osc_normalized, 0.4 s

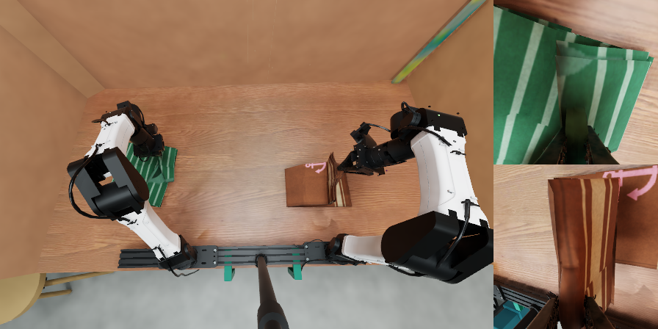R 249 -256 198, 0 48 -88, -13 -87 -48, 12. L 379 390 63, -2 0 -100, 21 -98 0, 11. Camera 67 35 782, 34 0 -94, -3 -100 -2

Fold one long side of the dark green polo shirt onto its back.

[-0.010, -0.425, -0.500, 0.322, 0.003, 0.014, 1.00, 0.000, 0.000, 0.000, 0.000, 0.000, 0.000, 1.00]
